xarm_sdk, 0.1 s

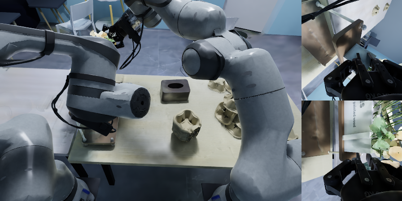R 602 263 290, -30 74 -60, -2 63 78, 22. L 278 255 294, 55 65 -52, -4 65 76, 23. Camera -182 14 780, 67 0 -74, 4 -100 3
right.set_servo_cartesian([601.5, 263.4, 290.0, 127.8, -10.1, -165.4])
right.set_gripper_position(218)
left.set_servo_cartesian([277.6, 255.0, 294.2, 124.6, 22.5, 154.4])
left.set_gripper_position(221)

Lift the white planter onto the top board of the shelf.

right.set_servo_cartesian([609.6, 264.2, 289.0, 127.7, -10.1, -165.3])
right.set_gripper_position(217)
left.set_servo_cartesian([269.0, 253.9, 294.4, 124.7, 22.3, 154.5])
